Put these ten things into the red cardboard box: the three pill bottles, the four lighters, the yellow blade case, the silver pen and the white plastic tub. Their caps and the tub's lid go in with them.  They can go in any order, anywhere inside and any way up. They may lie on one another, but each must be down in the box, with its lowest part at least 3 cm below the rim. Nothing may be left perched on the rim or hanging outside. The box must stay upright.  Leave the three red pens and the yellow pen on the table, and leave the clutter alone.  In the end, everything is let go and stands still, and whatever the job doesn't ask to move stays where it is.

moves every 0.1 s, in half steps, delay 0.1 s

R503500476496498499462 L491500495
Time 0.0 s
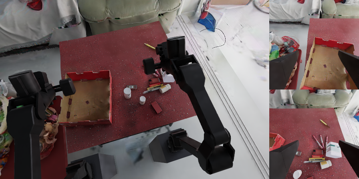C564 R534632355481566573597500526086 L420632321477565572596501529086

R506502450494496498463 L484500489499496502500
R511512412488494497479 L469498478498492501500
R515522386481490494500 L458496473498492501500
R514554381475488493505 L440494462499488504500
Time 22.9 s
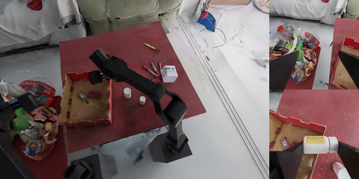C564 R461663353470583547592513537059 L386630300457565563586507551086

R364518510509506511490
R368532509511504514490
R391558508509504511490
R412572508506504508490
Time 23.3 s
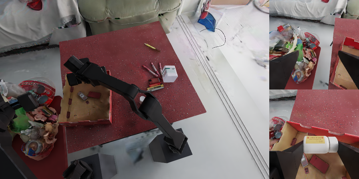C564 R435671354466578552592517535059 L386630300457565563586507551086

R446578505
R467576505
R484564504500502500490
R493554502499502498490
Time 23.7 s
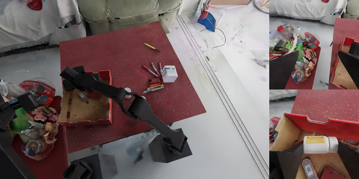C564 R428689355466577554593517533059 L386630300457565563586507551086

R496538501499500498522
R498526501499500498522
R498512499500500500516
hold
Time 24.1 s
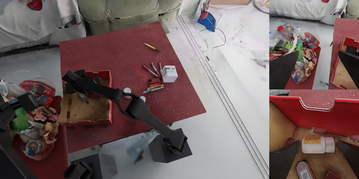C564 R428694355468578553593516533081 L386630300457565563586507551086

hold
R499496502
R499496502
hold
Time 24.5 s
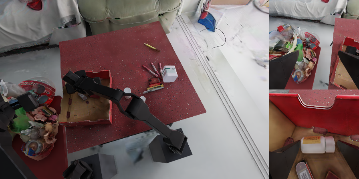C564 R428694355467578553593516533081 L386630300457565563586507551086

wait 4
R500476500
R502456499503500503500
R509414498507494506500
R517390499508488507500
R548396493505476491460
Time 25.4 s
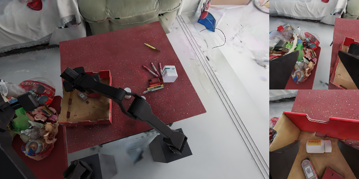C564 R429679355463575555591518537081 L386630300457565563586507551086

R578410489500470477460
R608456486493460460461
R628488483489456453483
R635506481484448454500
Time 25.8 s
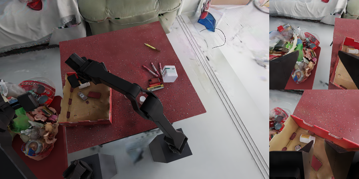C564 R448666353468585542580501559028 L386630300457565563586507551086

R637510480483442458500
R635510481484436468500
R634514483486432475500
R634516483488432484500
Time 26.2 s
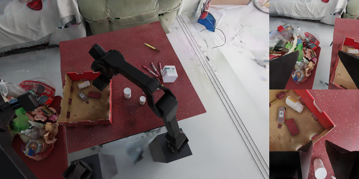C564 R476667350476595520547493588027 L386630300457565563586507551086

R633516480487432488500
R630524482489434495500
R630528482491436502500
R626540483494442507500
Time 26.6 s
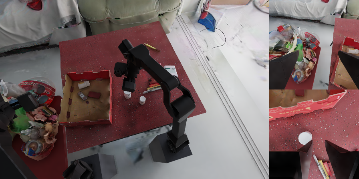C564 R506672346474597499498501600027 L386630300457565563586507551086

R619548485497448510500
R593558488499460510500
R567562491502470509500
R535554496500480506500
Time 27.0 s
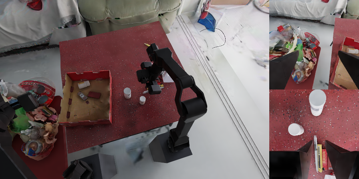C564 R523683344469595491472500596027 L386630300457565563586507551086

R515544498499488504500
R502522499
R501508498
hold
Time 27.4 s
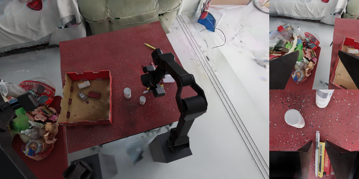C564 R524687344468594489469500595027 L386630300457565563586507551086

hold
R496510499
R492520498500502500500
R488532497500504500500
R487542496498506501500
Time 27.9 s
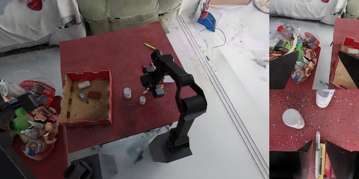C564 R523691343468594490469500595027 L386630300457565563586507551086

R488538497
R490532497
R492522498
R494514498
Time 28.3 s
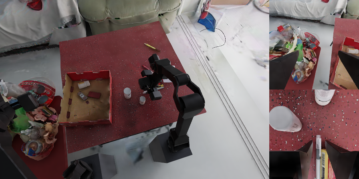C564 R521697343467594490471500596027 L386630300457565563586507551086

R498508499500500500473
R500506500500500500473
R499504498500500500488
R501502498500500500492
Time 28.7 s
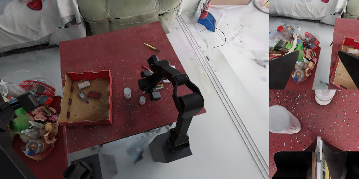C564 R520698343467594490471500596009 L386630300457565563586507551086

R502502501498500499492
R501502498498500499492
hold
hold
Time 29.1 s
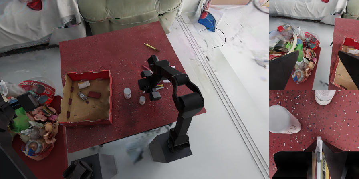C564 R520698343467594490471500596009 L386630300457565563586507551086

hold
R501484498
R500464500
R494428500502500499492
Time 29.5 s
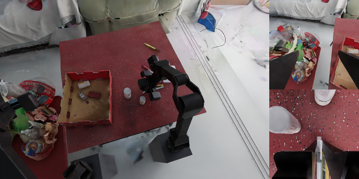C564 R520695343467594490471500596009 L386630300457565563586507551086

R488404497
R467388492
R448386485
R423396479
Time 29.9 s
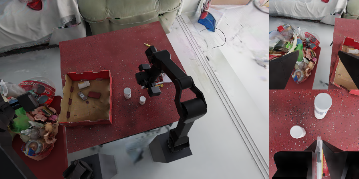C564 R514675341468594490471500596009 L386630300457565563586507551086

R409408477
R393428475503500503492
R383440474505500506492
R377456472504500507492
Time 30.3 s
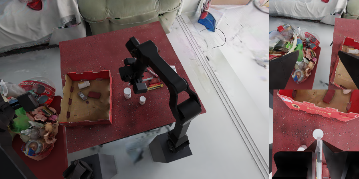C564 R490658336466594493471497596009 L386630300457565563586507551086

R372464473504500507492
R369474470505500512492
R369480472506500516492
R367488471506500521492
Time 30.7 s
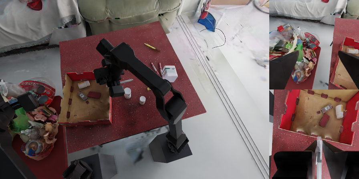C564 R466654331459591495471492595009 L386630300457565563586507551086

R367492471508502521492
R384516475504500514492
R404536480500500508492
R435578487498498499492
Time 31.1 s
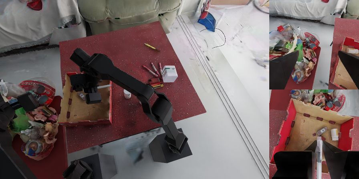C564 R443657325450587498472486595009 L386630300457565563586507551086

R452606492497498495492
R474614497495498488492
R486604498494498484492
R494588498493498481492
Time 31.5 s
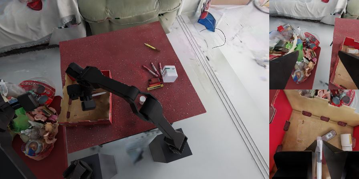C564 R436679324457590495470491595009 L386630300457565563586507551086

R496578499491498481492
R498562499494498486492
R500552500495498488492
R501534502498500493515
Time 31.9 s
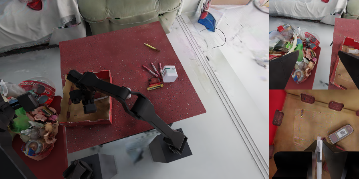C564 R436694324467594490468499595009 L386630300457565563586507551086

R501524502499500496515
R500512500499500498514
hold
hold
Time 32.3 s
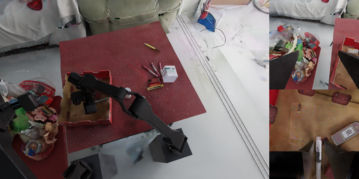C564 R436697324469594489468501595023 L386630300457565563586507551086

hold
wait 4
R500472500501500502500
R502448501503500505500
R524416505
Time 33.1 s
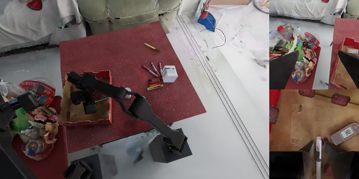C564 R436692324468594490468500595023 L386630300457565563586507551086

R542394512503502505500
R579402521502502501509
R605420526499500496509
R625448535498500493505
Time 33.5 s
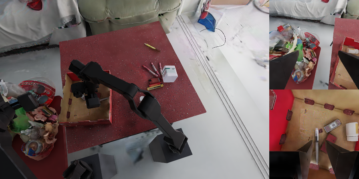C564 R453671328468594490469499595033 L386630300457565563586507551086

R635466537496502491500
R639480537498502493500
R641490537
R641500537499500498500
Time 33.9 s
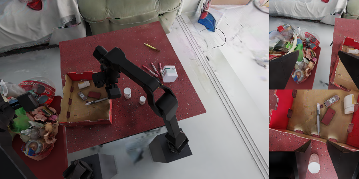C564 R481667336471595489470502595033 L386630300457565563586507551086

R641504537
R639512537500502500500
R639520537501504502500
R636538535
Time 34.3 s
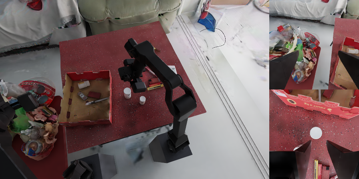C564 R506669343470595489471502596033 L386630300457565563586507551086

R631550536503502503500
R598568529
R569578520501502502500
R535568510
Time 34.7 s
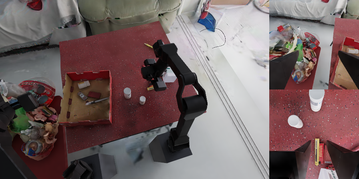C564 R528682348468594491473500596033 L386630300457565563586507551086

R515552504
R502526501
R501510498
hold
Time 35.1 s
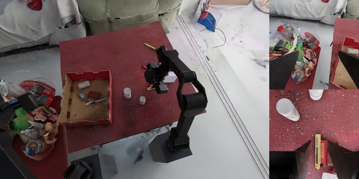C564 R529687349468594491473500596033 L386630300457565563586507551086

hold
hold
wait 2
R498510501
R493520502
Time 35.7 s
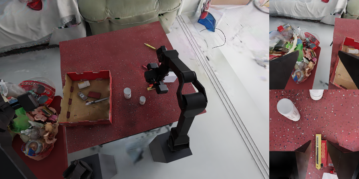C564 R529688349468594491473500596033 L386630300457565563586507551086

R490532499499498502500
R486540498
R487538496
R488532497
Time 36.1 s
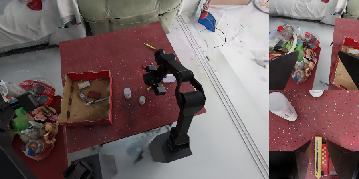C564 R526695348467594490472500596033 L386630300457565563586507551086

R492520498
R496512499
R498506499500500500473
R498504499500500500473
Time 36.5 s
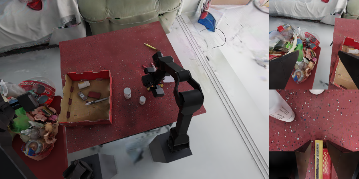C564 R525698348467594490472500596018 L386630300457565563586507551086

R498502499500500500488
R500502500500500500494
R500502500500500500494
R500502500500500500494
R498480499
R499460498
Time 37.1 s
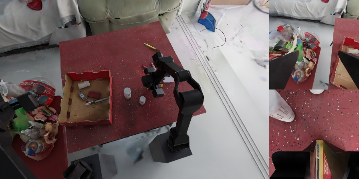C564 R525697348467594491472500596012 L386630300457565563586507551086

R488428499501502498490
R476406495
R443398494501504498490
R420402489499506498490
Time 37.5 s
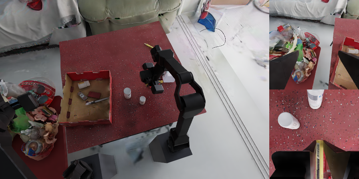C564 R520680347468594490473501596012 L386630300457565563586507551086

R391420487499508496490
R378432483499508496490
R368454482497508497490
R363462485500510500490
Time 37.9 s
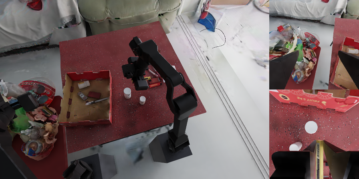C564 R492666344470595491479503598012 L386630300457565563586507551086

R361476484505512506490
R359482484509512511490
R356486485511512518490
R356488487514514525490
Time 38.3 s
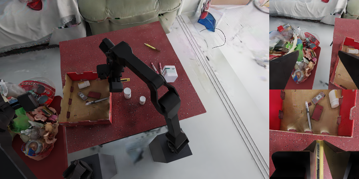C564 R464663340462593500488495599012 L386630300457565563586507551086

R365508485508512521490
R375526486504508516490
R412562493500506506490
R445592496498506499490
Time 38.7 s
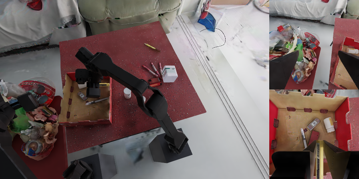C564 R443669338454589505493491599012 L386630300457565563586507551086

R473594500495504490490
R486588498490500485490
R494566500490500485490
R498556501492498485490
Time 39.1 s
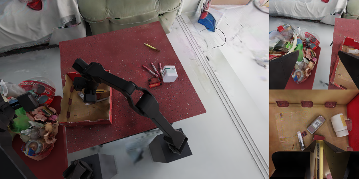C564 R440687338463593500495498600012 L386630300457565563586507551086

R498538501496498493517
R499528498497498495517
R500514500499500498516
hold
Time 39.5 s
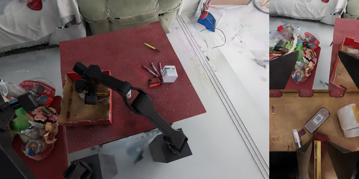C564 R440694338467594497494501600029 L386630300457565563586507551086

hold
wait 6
R500478500503500503500
R502456501504500507500
R519424506504506509500
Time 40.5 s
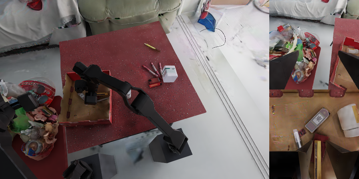C564 R440688338464593499494498600028 L386630300457565563586507551086

R535404508504510509500
R572410517499520504540
R600426523492530498540
R621456529487540494540
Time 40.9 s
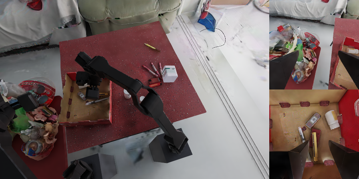C564 R452672341462593503506499600064 L386630300457565563586507551086

R628472531485542494522
R632488532487548496508
R634494535490552499500
R634502533491554504500
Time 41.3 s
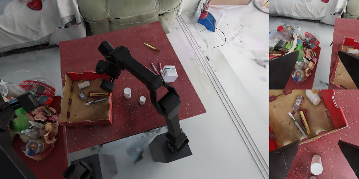C564 R479668347466594507539507592085 L386630300457565563586507551086

R634504533491556504500
R634502535493558504500
R632502534493558504500
R632504534494556505500
